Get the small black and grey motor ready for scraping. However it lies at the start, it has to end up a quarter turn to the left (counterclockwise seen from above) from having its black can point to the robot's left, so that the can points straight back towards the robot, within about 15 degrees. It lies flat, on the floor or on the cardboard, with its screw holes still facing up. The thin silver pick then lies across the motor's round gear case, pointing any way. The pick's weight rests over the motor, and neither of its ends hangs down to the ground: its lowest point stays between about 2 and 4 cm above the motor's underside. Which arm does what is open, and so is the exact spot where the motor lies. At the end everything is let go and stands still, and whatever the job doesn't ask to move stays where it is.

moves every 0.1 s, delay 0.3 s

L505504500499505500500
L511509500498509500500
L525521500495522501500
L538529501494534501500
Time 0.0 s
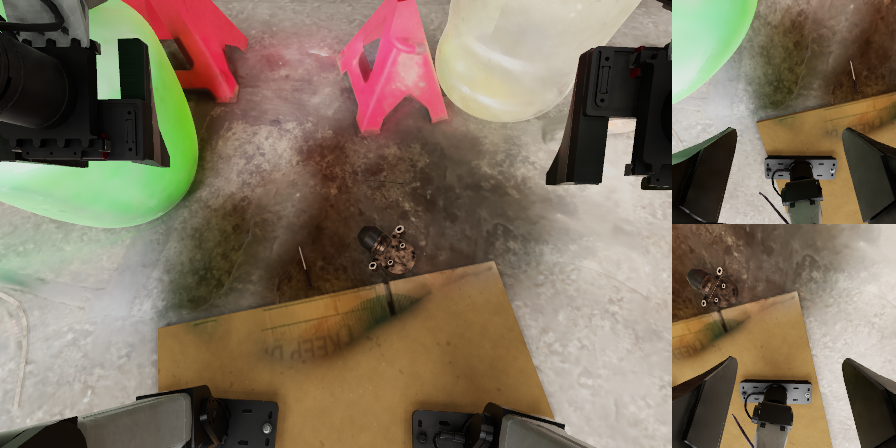C567 R560579295500589546600503494087 L440580305503590544600498497087

L548535501493543502500
L551537502493548502500
L552539503493550503500
L552541503493550504500
L551541503494550505500
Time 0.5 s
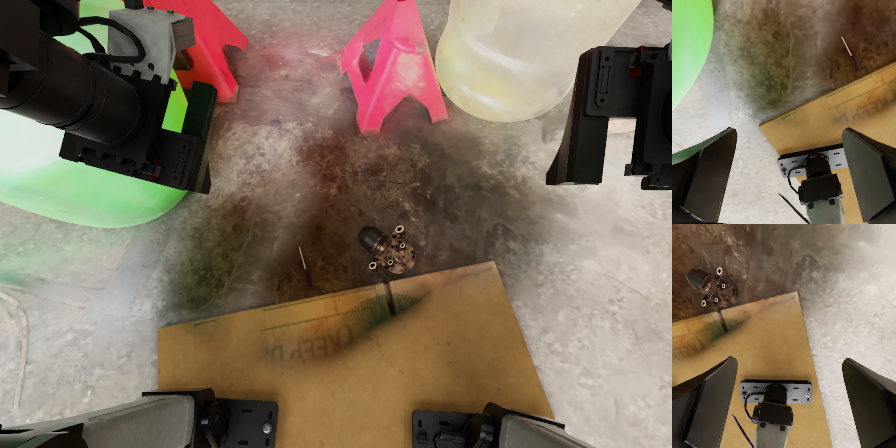C567 R560579295500589546600503494087 L452591304513594533594500465087

L551541502495551505500
L550541502495551506500
L549542501496551507500
L548542500497550508500
L546542500498550510500
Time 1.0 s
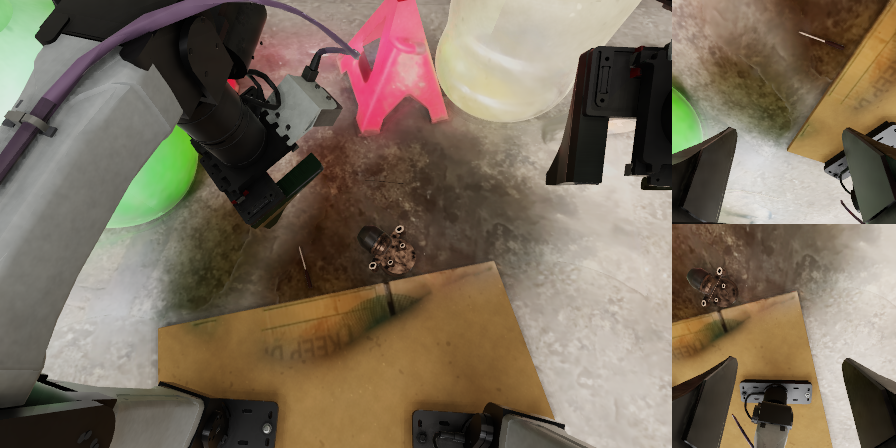C567 R560579295500589546600503494087 L473607305519597512554500416087

L544542501500550511500
L542543502502550512500
L540541504504549511500
L538539504504548511500
L527531504504538510500
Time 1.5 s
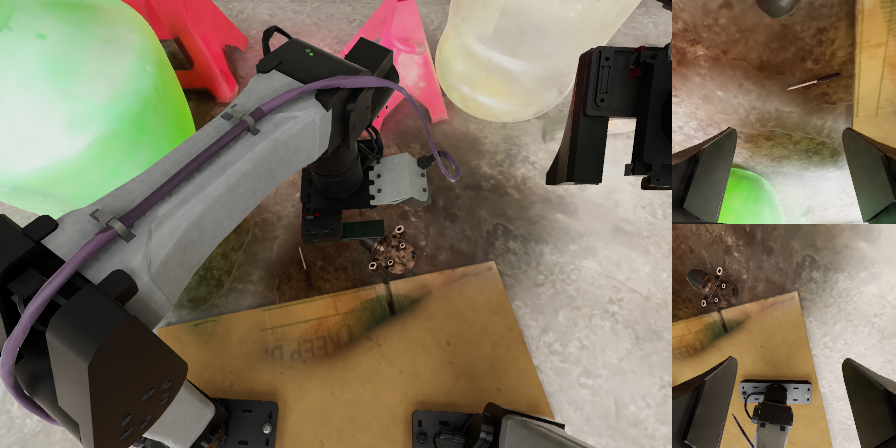C567 R560579295500589546600503494087 L493623304514599499499499400087

L518523504503529508500
L506511505503518505500
L499505503501510504500
L495504501500506504500
L494504498499503505500
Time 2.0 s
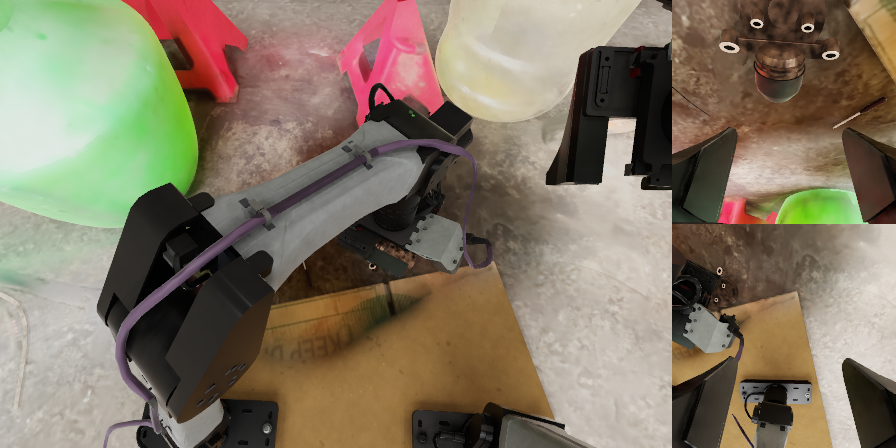C567 R560579295500589546600503494087 L509637304504600500446502416087

L493504497498502505500
L493504496498502505500
L493504496497502504500
L494503495497501504500
L495501495498500503500
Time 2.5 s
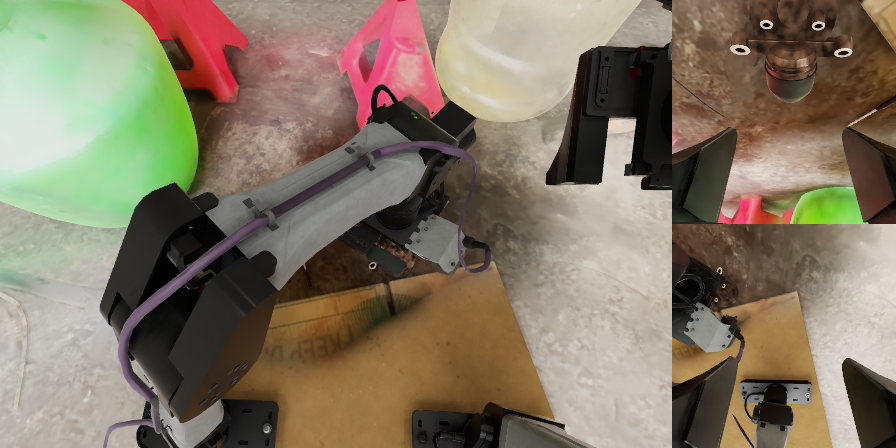C567 R560579295500589546600503494087 L510638306503600502442504419087

L495500496498500503500
L497499497
L499499498
hold
L502499500
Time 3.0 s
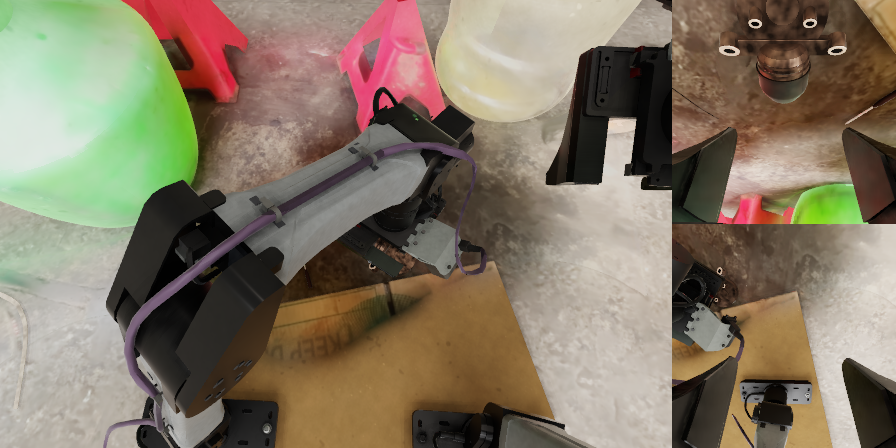C567 R560579295500589546600503494087 L509639306500600500440500420087

L502498501
L502498501
L502498501
L502498501
L502498501
L501499501
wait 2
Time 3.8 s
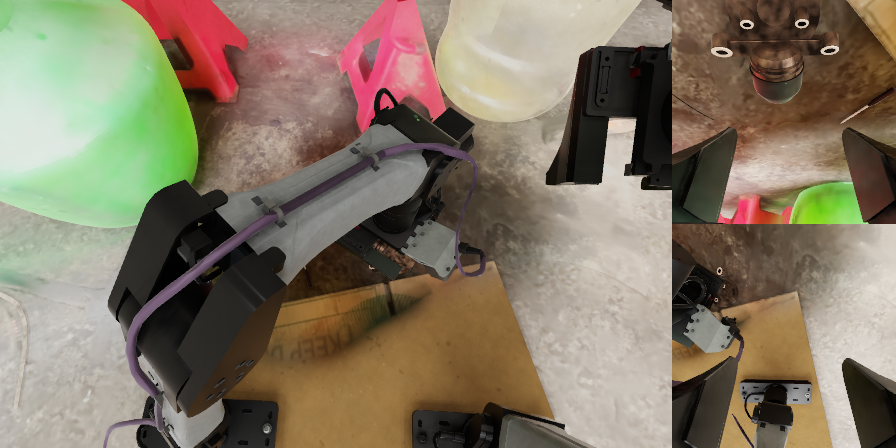C567 R560579295500589546600503494087 L508639305499600499440499420087

L502508501500500499489
L503516501500500499489
L506534502500500499493
L508551502
L508553502
L509545503
L509526505503499497500
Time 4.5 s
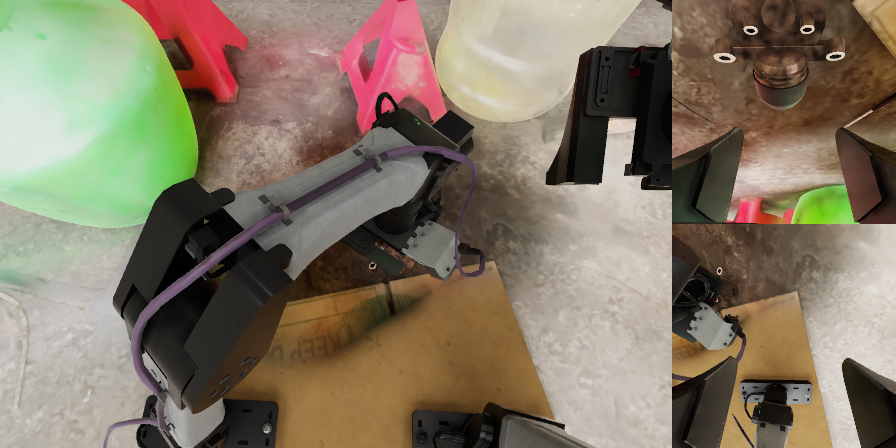C567 R560579295500589546600503494087 L509640305499600500440499420076

L507513504503499496500
L504508502502499497500
L501508500
L500507499
L499507498
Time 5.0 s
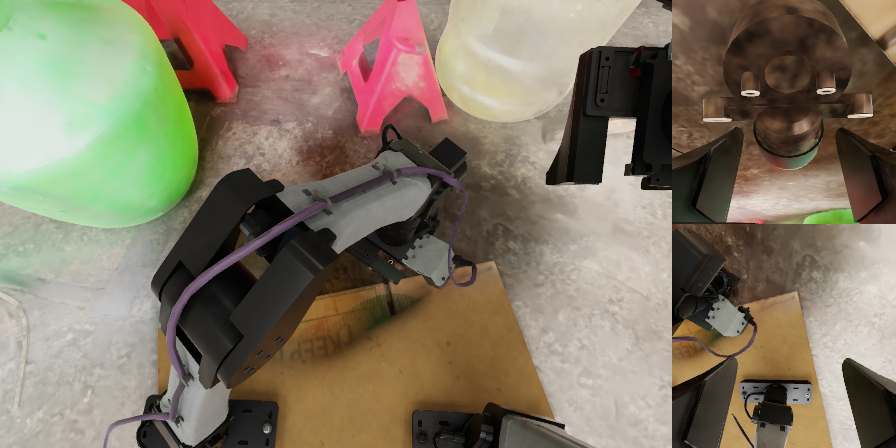C567 R560579295500589546600503494087 L511654306499600499439498421076

L499505499
L501503500
L501501501501499499460
L501500500500499500460
L500500499500500500460
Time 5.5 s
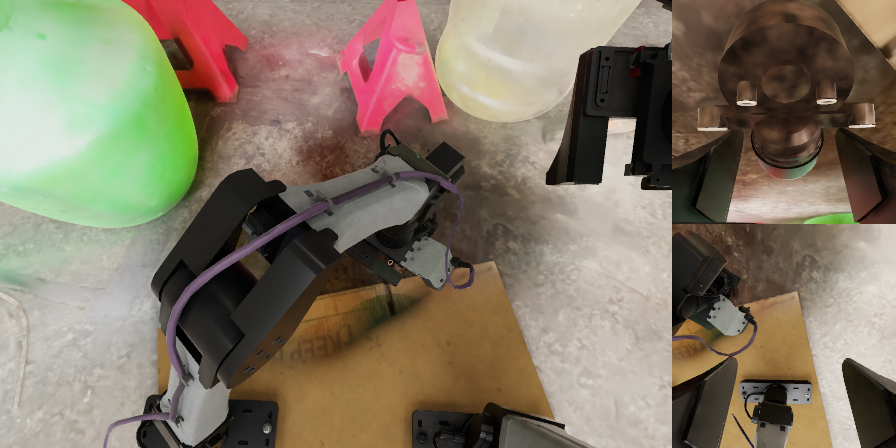C567 R560579295500589546600503494087 L511656306499600500440499420076

L500499500500500500460
L500499500500500500460
L500499500500500500460
L500490500
L500482500
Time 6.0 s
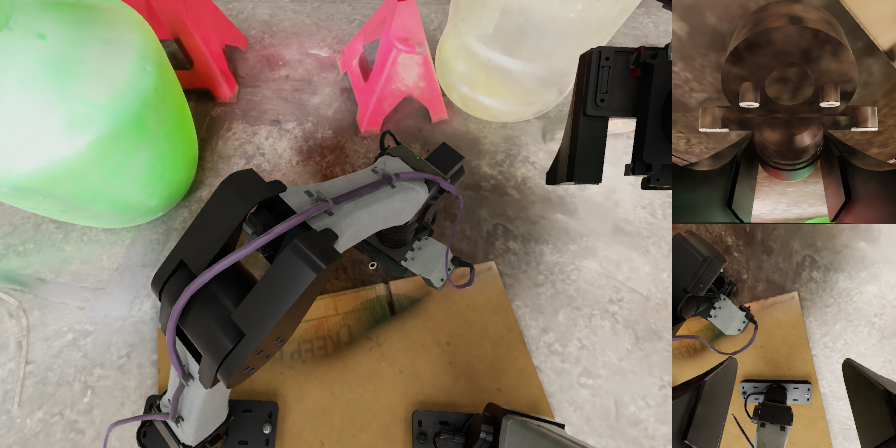C567 R560579295500589546600503494087 L511656306500600500440500420046

L500468500500489500490
L501455501500478500490
L503458503501458499490
L502468503501443499490
L498482499499432501490
L495491497497427502490
L494493499497424502490
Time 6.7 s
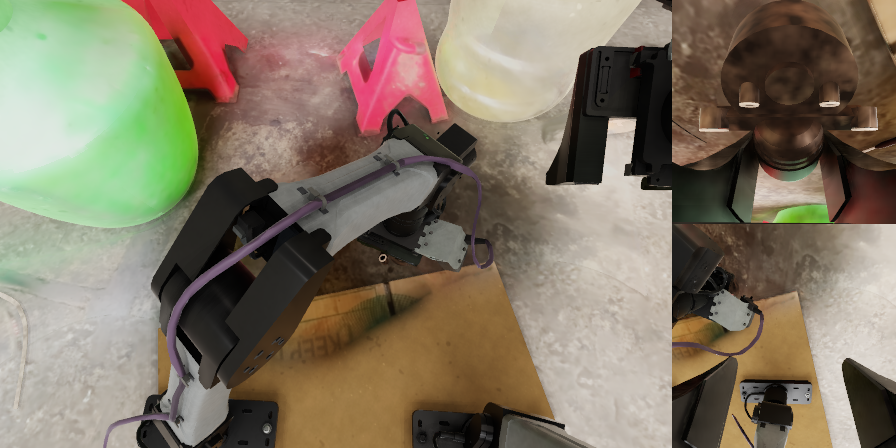C567 R560579295500589546600503494087 L513648307501600502461502408046

L495490501498422501490
L498487502499421500490
L501487502500421500490
L502488502500424500490
L503489502500427500490
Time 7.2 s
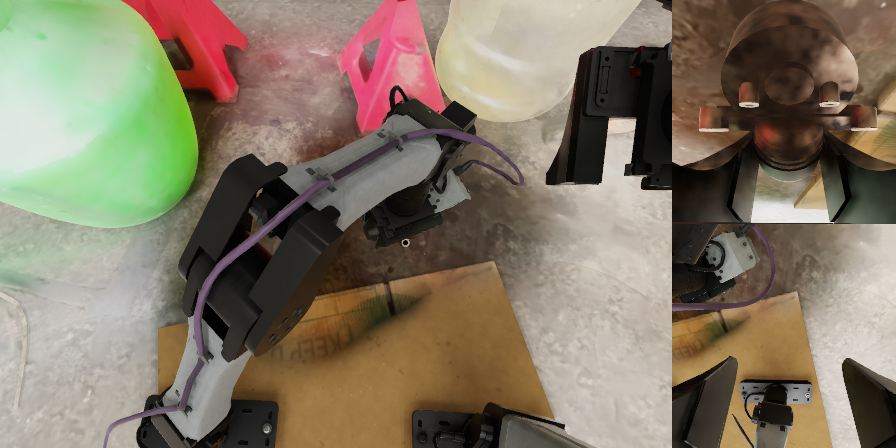C567 R560579295500589546600503494087 L513648307499600500545500411046

L503489503500441500490
L502490503500454500490
L500489503500471500490
L499490502500483500490
L497489502500491500490
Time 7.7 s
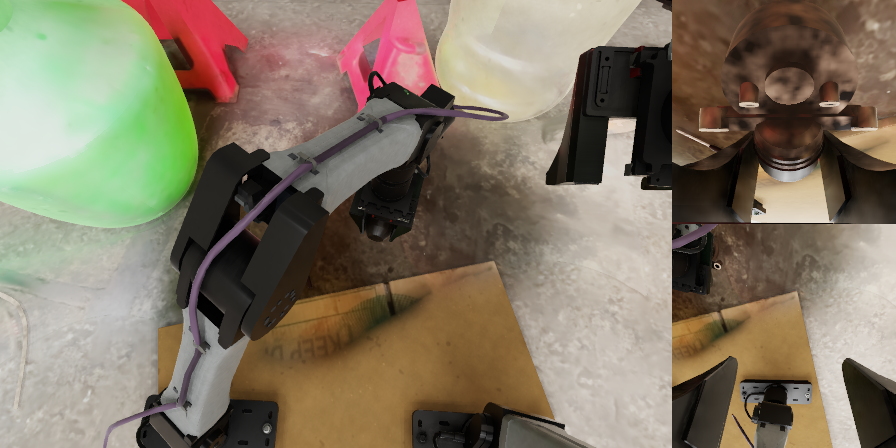C567 R560579295500589546600503494087 L514648308499600499597501475046

L496490502500495500490
L496490502
L495490502
L496490502
L498490502
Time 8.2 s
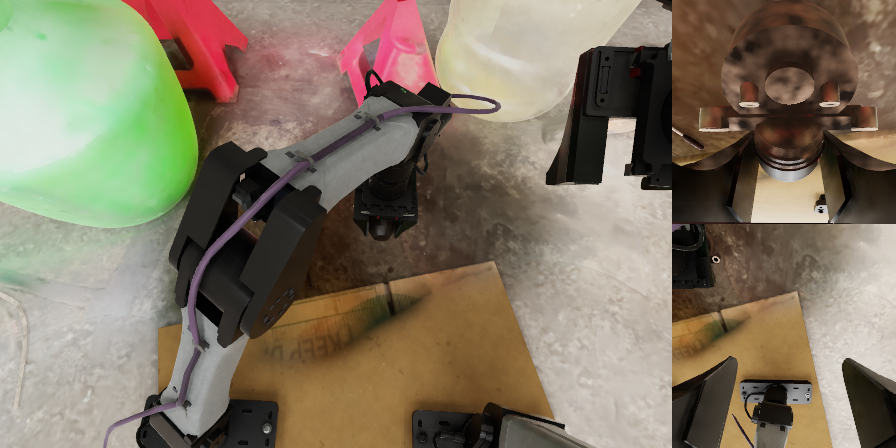C567 R560579295500589546600503494087 L514648308499600499600501493046

L500490502
L502492502
L503493502
L502494502
L502494502
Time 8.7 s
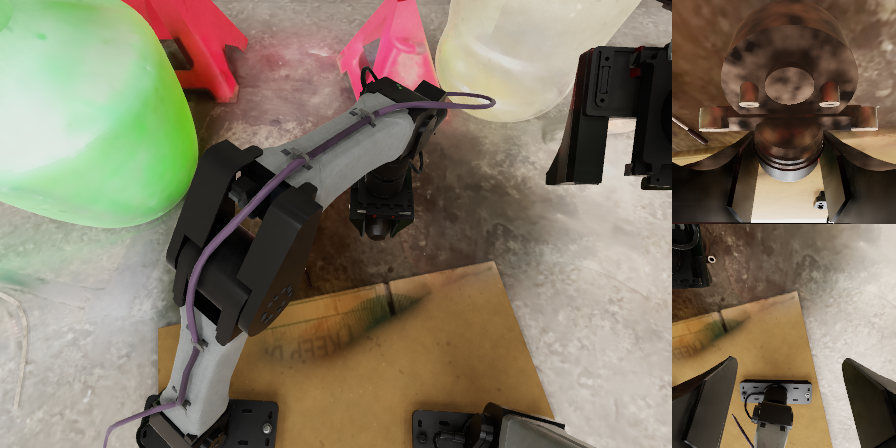C567 R560579295500589546600503494087 L513647308498600498600502495046

L502495501
L501496501
L501496500
L501496500
L501497500
hold
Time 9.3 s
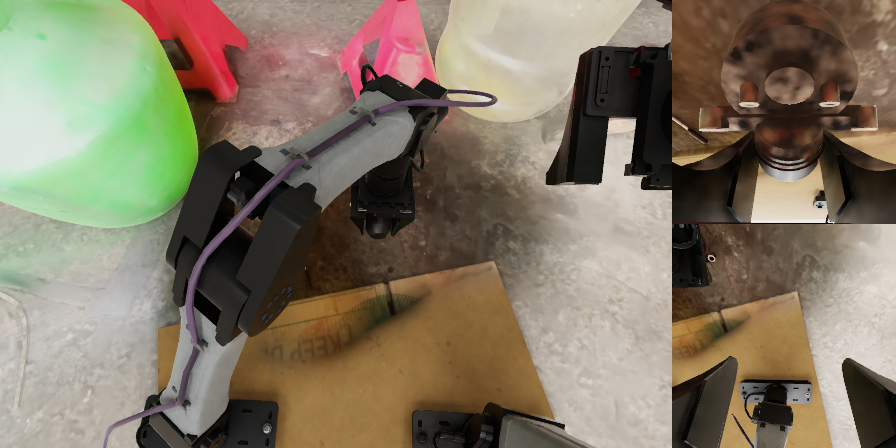C567 R560579295500589546600503494087 L513646308498600498600502495046

hold
L500502499
L500502499
L500502500
L500502500
L500502500
L500502500
hold
L500512500
L500522500
L500531500
L500539499
L501533501
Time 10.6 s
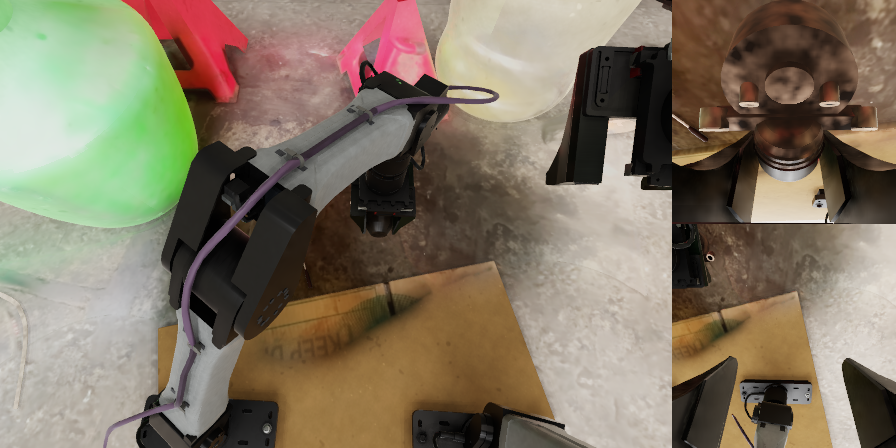C567 R560579295500589546600503494087 L513645309499600499600501495046

L502526502
L501521502
L500521500
L499520499
L499520498
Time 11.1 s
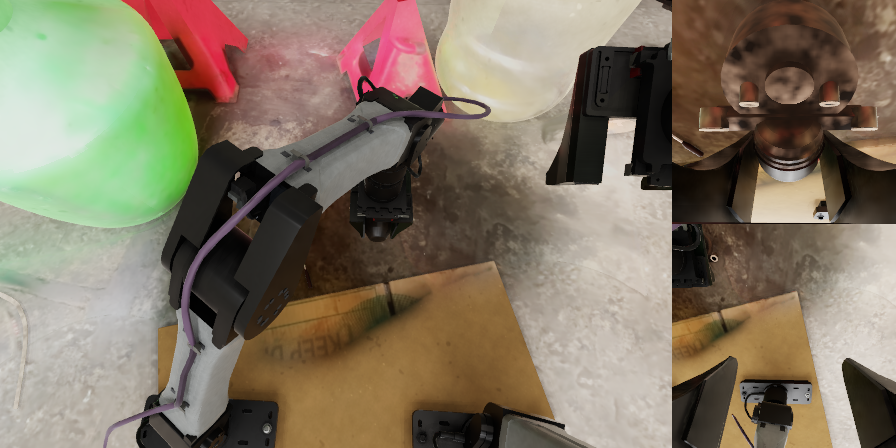C567 R560579295500589546600503494087 L513650309500600501600500495046

L498522498497500502490
L498521498
L499513498499500501527
L500505500500500500527
L500502500500500499524
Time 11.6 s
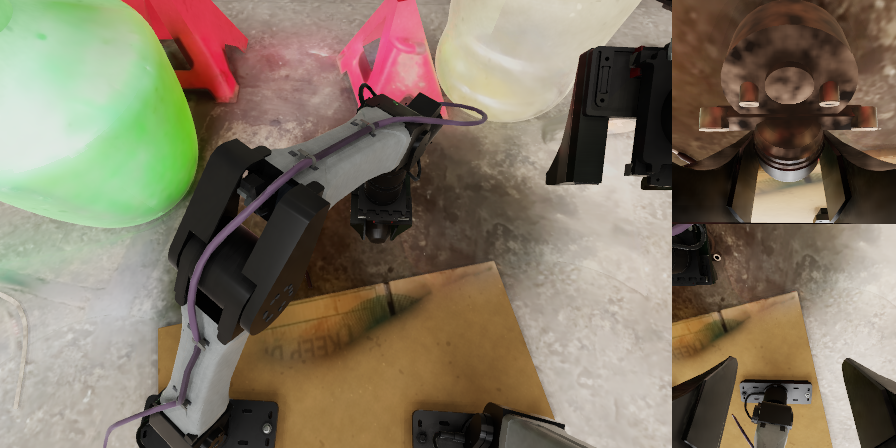C567 R560579295500589546600503494087 L513654309499600500600501495046

L499502499
L499502498
L499502497
L498502498
L499493498
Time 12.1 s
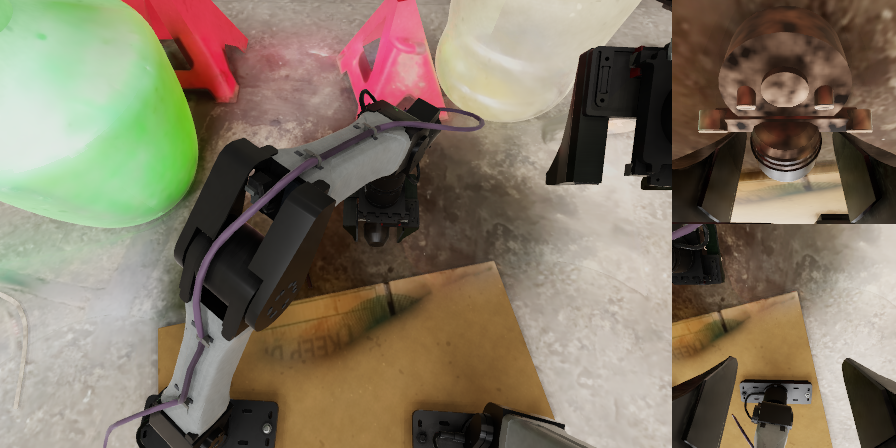C567 R560579295500589546600503494087 L514656309499600500600501495071

L499484499
L499463500
L499442500
L484438491501495500500
L467443478501490500500
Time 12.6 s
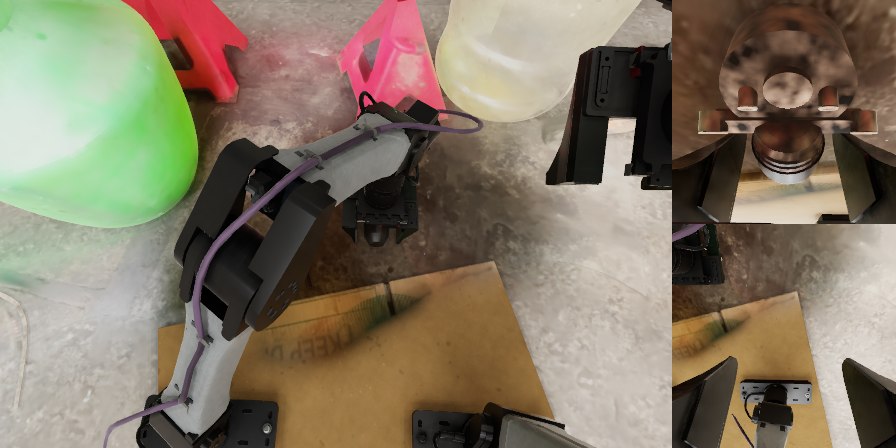C567 R560579295500589546600503494087 L513656308499600499600501495071

L445468463498483501500
L436492459497478502500
L438510462498477501500
L448515471502477499500
L466509485505482498460
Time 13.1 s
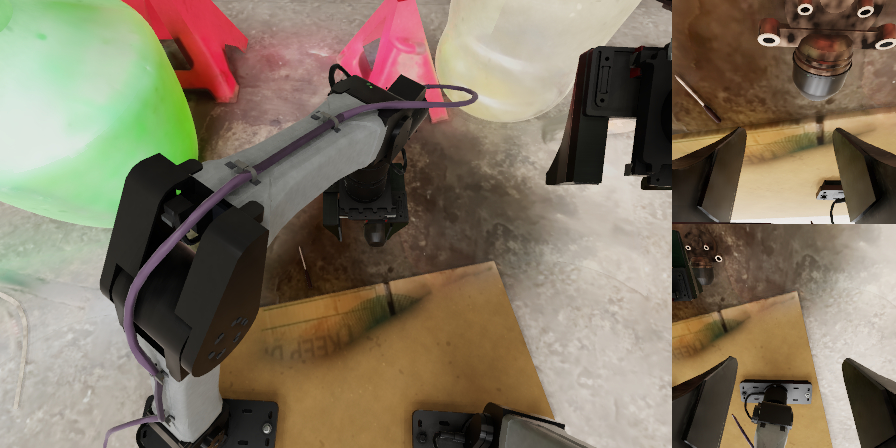C567 R560579295500589546600503494087 L503640302499600499600501503071

L480503495506486497460
L494499504506492497476
L500498505504495498500
L502497505503497498500
L502496504503497498500
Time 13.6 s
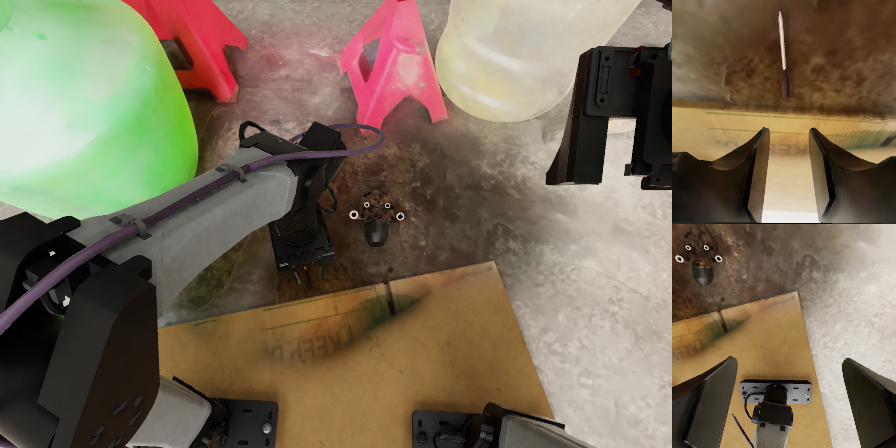C567 R560579295500589546600503494087 L483646289497600496597504526032

L501496503502497499500
L500496502502497499500
L500496502
L500497502
hold
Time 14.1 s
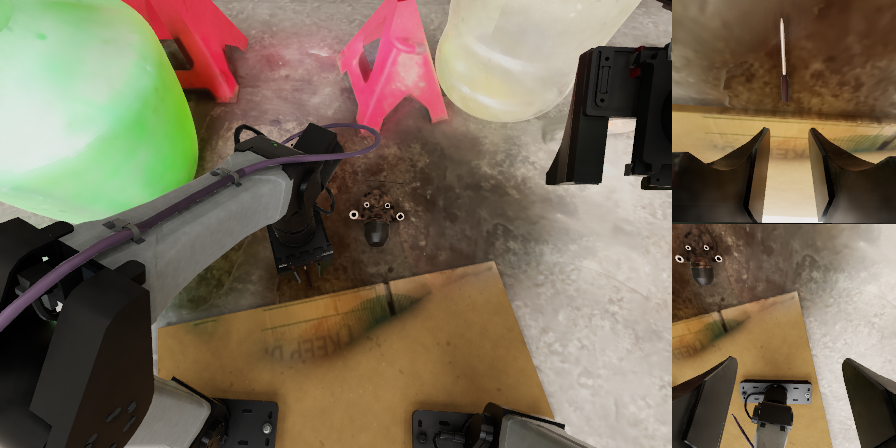C567 R560579295500589546600503494087 L483646289498600498596502528032

hold
hold
L498509501
L496517503
L495525503
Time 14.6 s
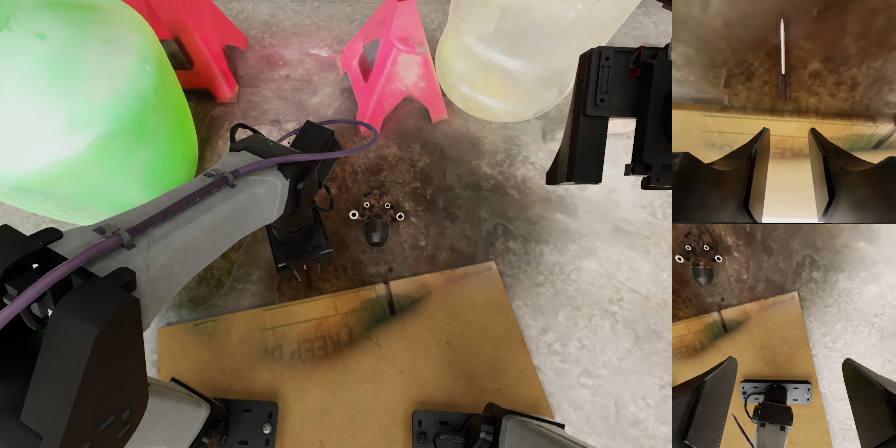C567 R560579295500589546600503494087 L483645290499600499595501530032

L495529505
L497529504
L498527503499503501500
L500522501499504501500
L500519501499504501500
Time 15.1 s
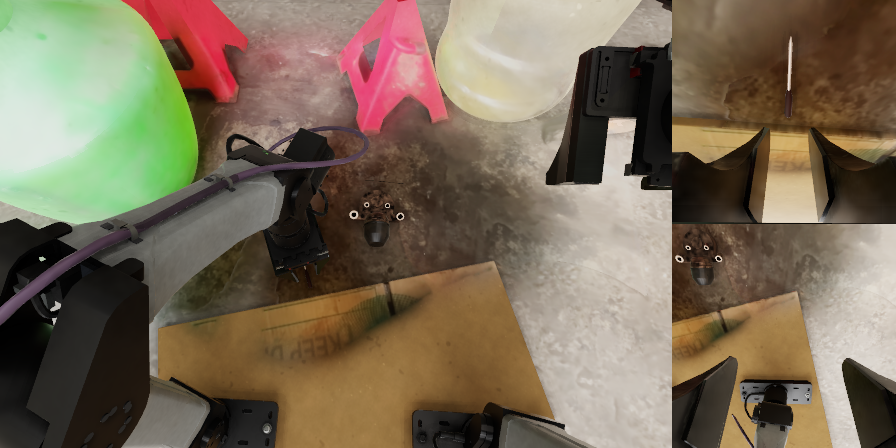C567 R560579295500589546600503494087 L481650291500600500595500532032

L500516500498504501500
L499513498498504501500
L499510497497504501500
L499509496497504501500
L499508496497503501500
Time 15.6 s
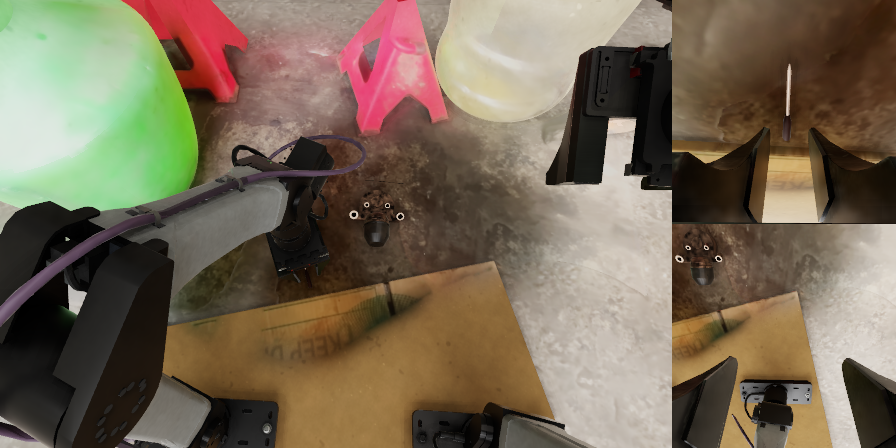C567 R560579295500589546600503494087 L482655292500600502595499532032

L498508497497503501500
L498507497497503501500
L499505498498502501500
L500502499499501501468
L500501499500500500468
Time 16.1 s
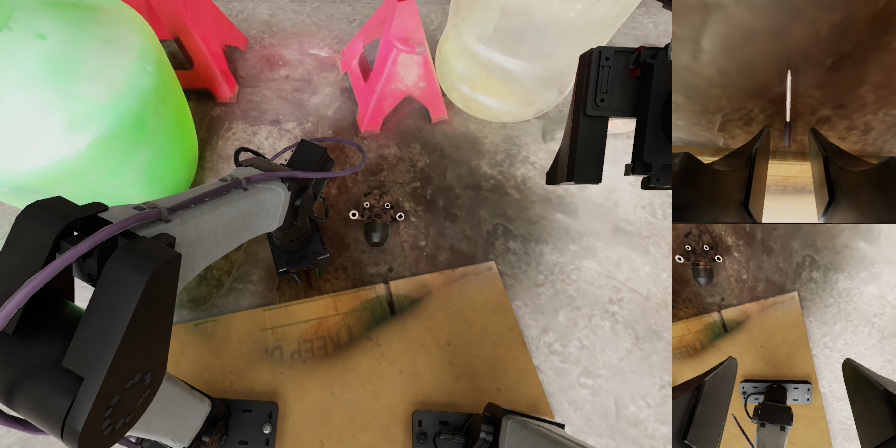C567 R560579295500589546600503494087 L481657292500600500595500531032

L499501499500500501484
L499501498500500501495
L499501498500500501495
L499501499500500501495
L500491500
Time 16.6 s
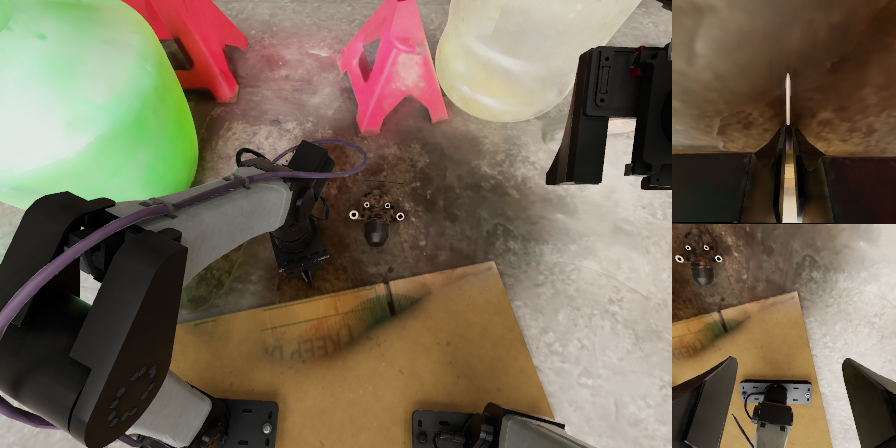C567 R560579295500589546600503494087 L482657292500600500596500529006

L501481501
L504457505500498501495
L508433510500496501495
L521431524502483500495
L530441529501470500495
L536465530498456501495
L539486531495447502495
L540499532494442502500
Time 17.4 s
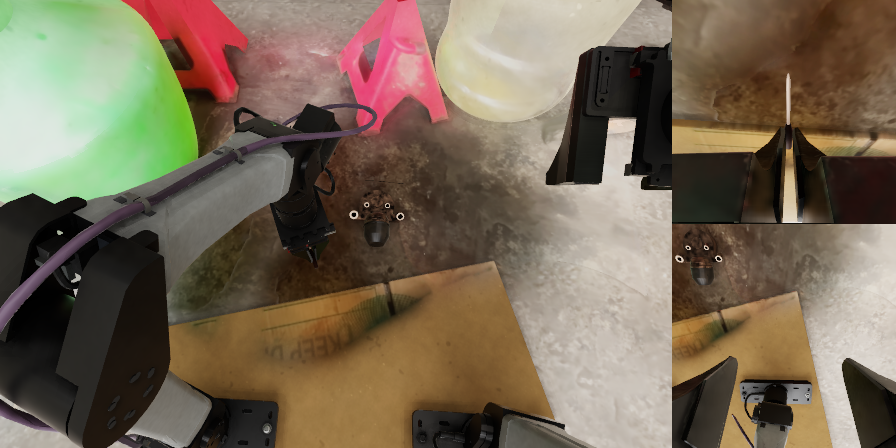C567 R560579295500589546600503494087 L486643299501600502593498536006

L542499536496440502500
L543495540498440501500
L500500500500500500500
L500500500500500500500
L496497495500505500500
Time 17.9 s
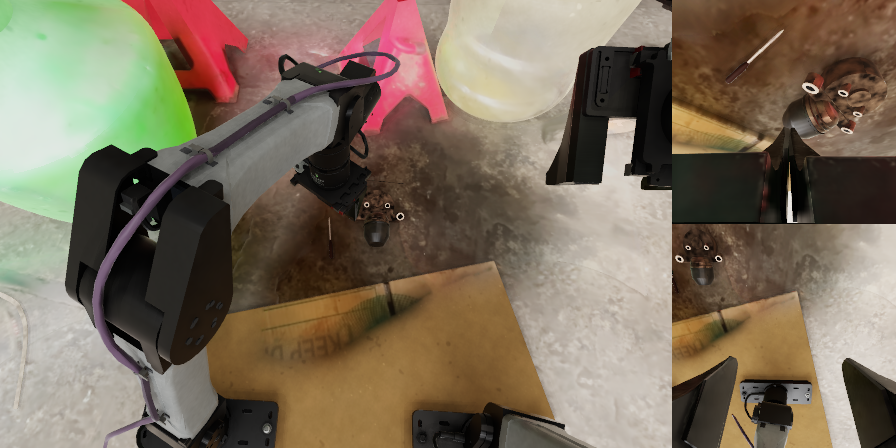C567 R560579295500589546600503494087 L503640314501600500557500582000

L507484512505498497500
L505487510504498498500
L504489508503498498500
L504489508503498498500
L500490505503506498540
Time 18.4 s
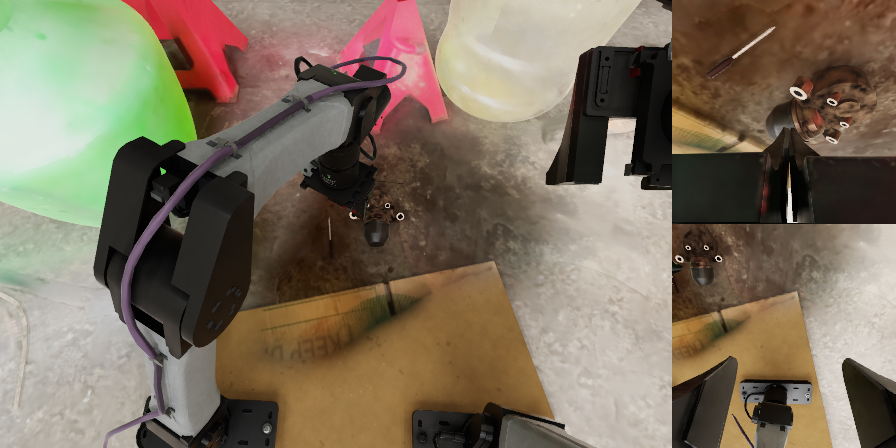C567 R560579295500589546600503494087 L504643314499600497553503585000

L496492501503514499540
L488497493503529500528
L481499489503542500500
L476501485504551500500
L474498485505555499500
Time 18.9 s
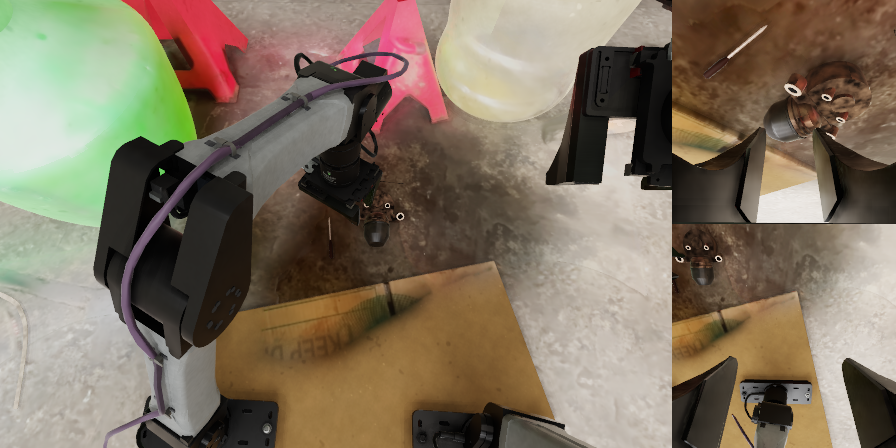C567 R560579295500589546600503494087 L504642314500600499558501581039

L475498487506556498500
L476501490507557497500
L483511496506542498500
L490519501506527498500
L496517506506515498500
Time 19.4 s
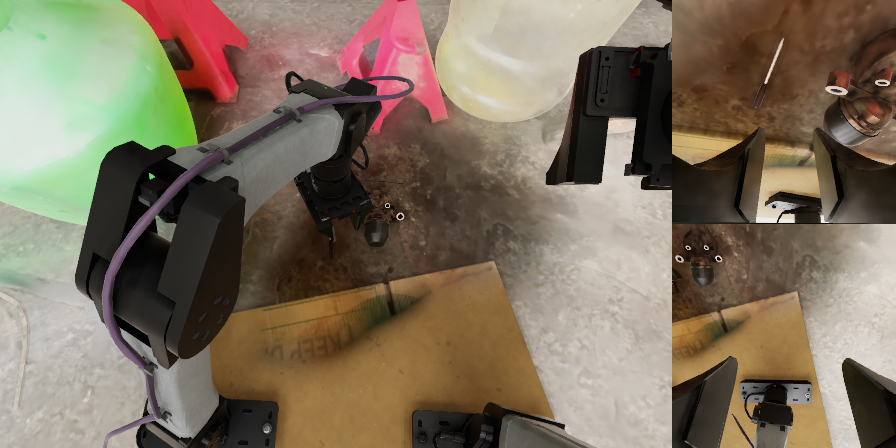C567 R560579295500589546600503494087 L497646307499600497593502536039

L498515507505508498500
L499513507504505499500
L498513505503503499500
L497512502
L496510500
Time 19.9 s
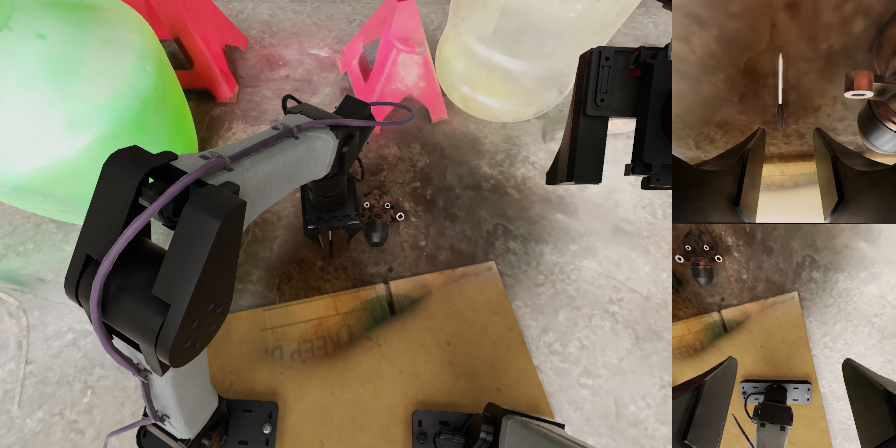C567 R560579295500589546600503494087 L494652306501600501600499510039

L496508500
L496507500
L495507499
L495507498
L496506498
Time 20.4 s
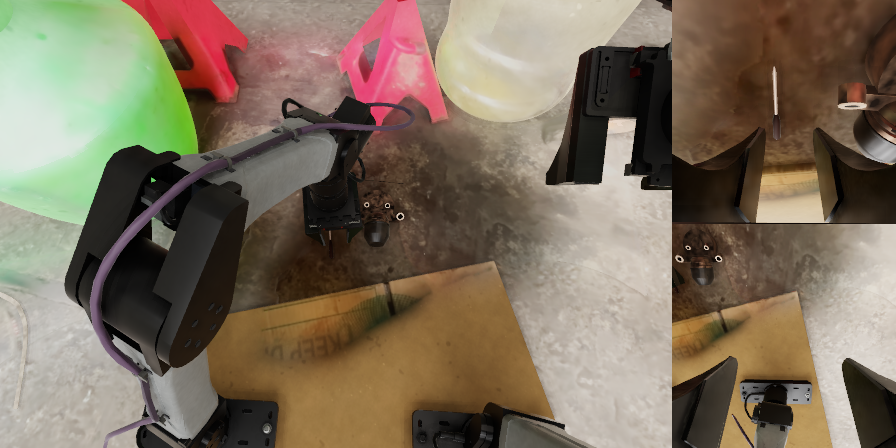C567 R560579295500589546600503494087 L495653307502600503600497509039

L497504499
L499501501500501501460
L499500501500501501460
L499500501500500501480
hold
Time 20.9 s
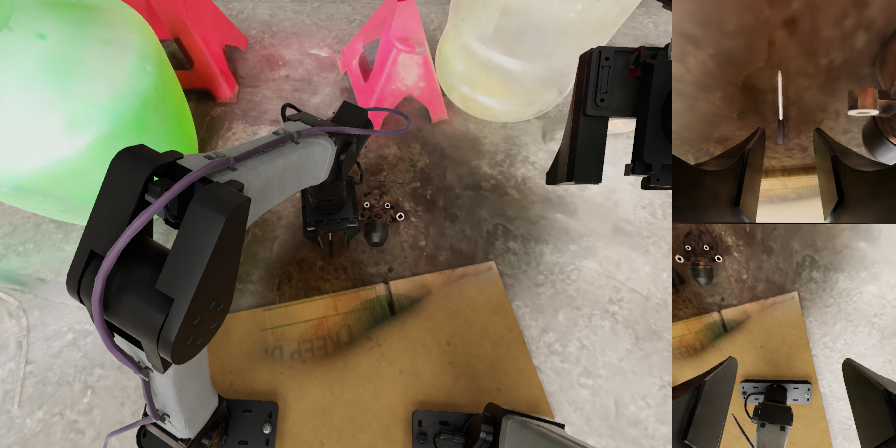C567 R560579295500589546600503494087 L494655307502600503600498507030

L501498501
L501498501
L501488501
L502479501
L504455503500498499500
L505435503500496499500
L512434507499480499500
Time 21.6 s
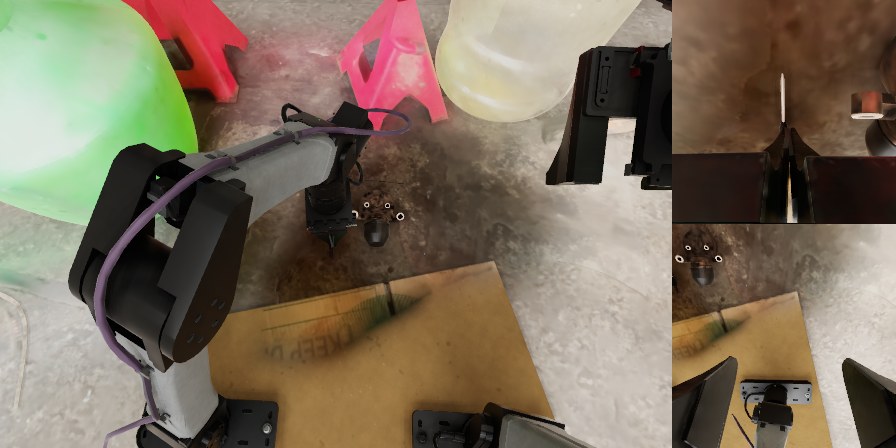C567 R560579295500589546600503494087 L493655307501600503600499507000

L518441509498463499500
L522462510496447498500
L525482511494437498500
L527500513492431499500
L529505516492428498500
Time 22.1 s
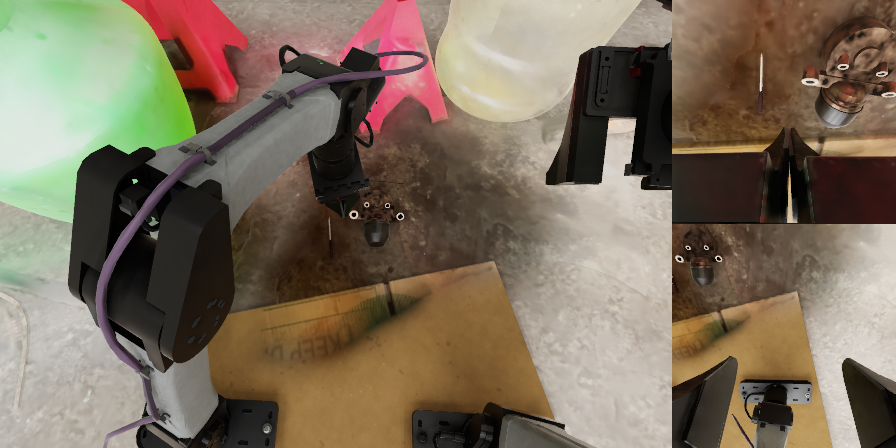C567 R560579295500589546600503494087 L499636315504600507597495525000

L530502520494428498500
L532497521496430498500
L527496516497443498500
L520498509496455499500
L510499501496471500500
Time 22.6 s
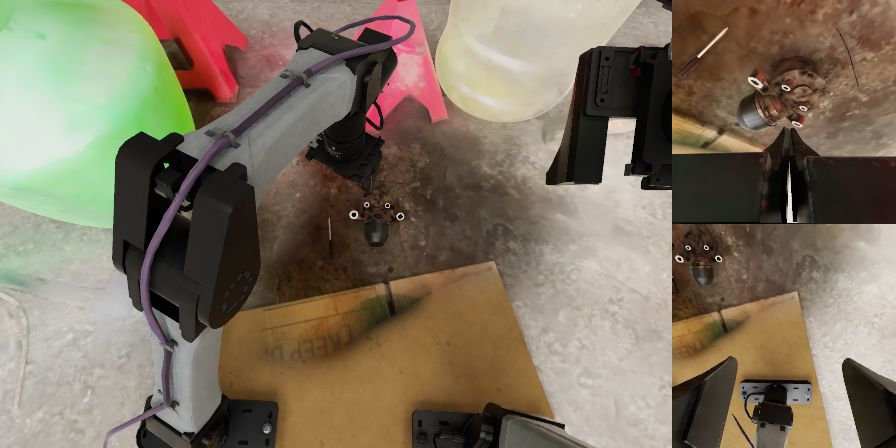C567 R560579295500589546600503494087 L508636324502600504549495587000

L505498498497482501500
L503498495497490501500
L503497494498494501500
L503497494498497501500
L503498493498498501500
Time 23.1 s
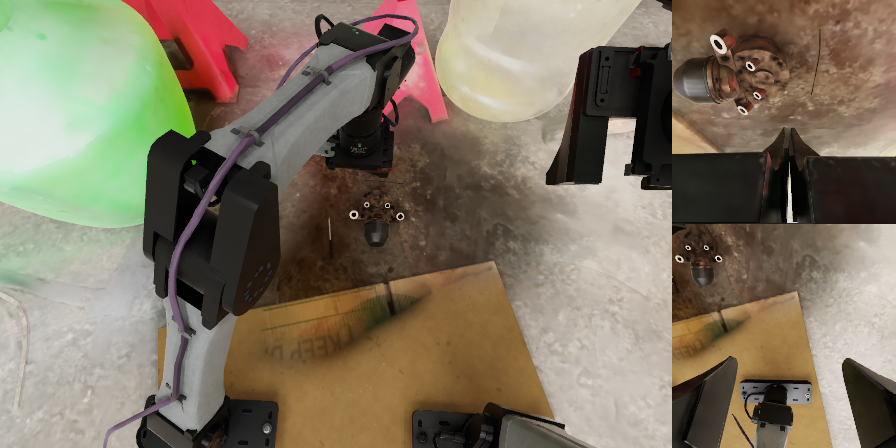C567 R560579295500589546600503494087 L514636329503600504508496600000

L503498494
L501499496
hold
hold
hold
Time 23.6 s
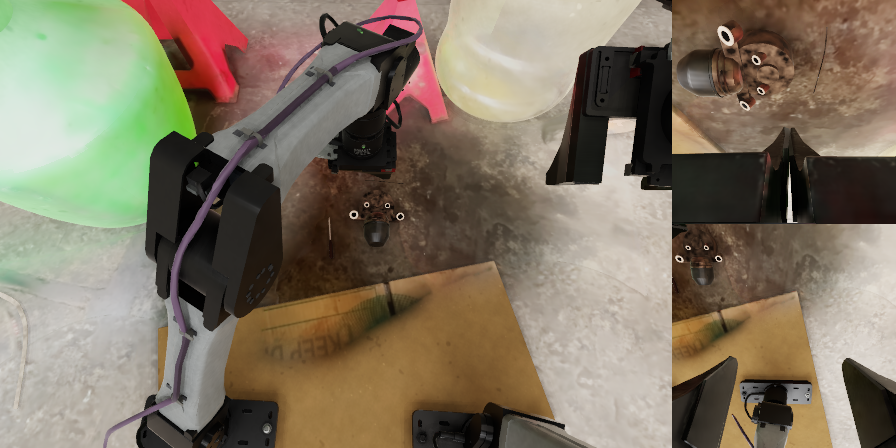C567 R560579295500589546600503494087 L515635328502600503505497600000

hold
hold
L493500494500500500532
L485500487500500500532
L473504475500515500523
L468498470503530497500
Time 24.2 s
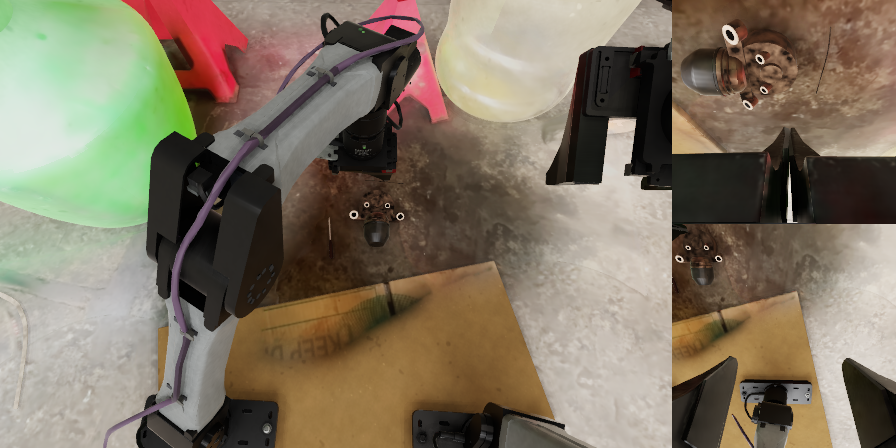C567 R560579295500589546600503494087 L515635327501600502504498600004

L470492477506549494500
L474493484506563492500
L478500485505572493500
L478506480504577494500
L477506478503577495500
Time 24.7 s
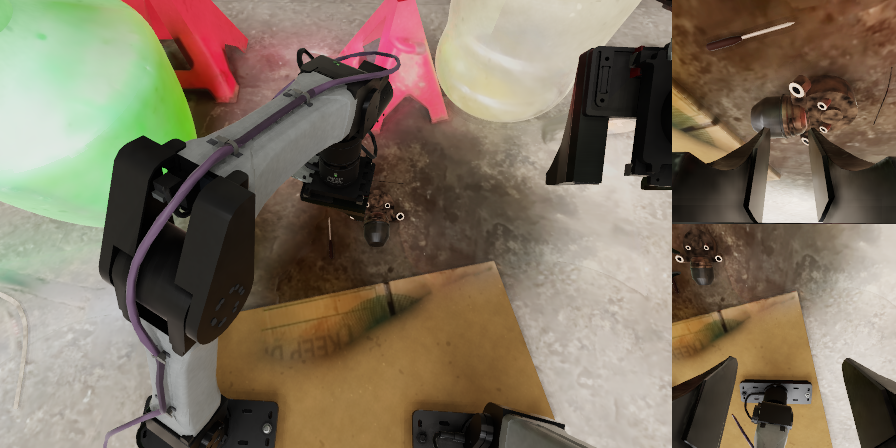C567 R560579295500589546600503494087 L503641315497600495530506595031

L476503481504576494500
L481499488506563493500
L486497493506550494500
L493494500507533494500
L498492504507521495500
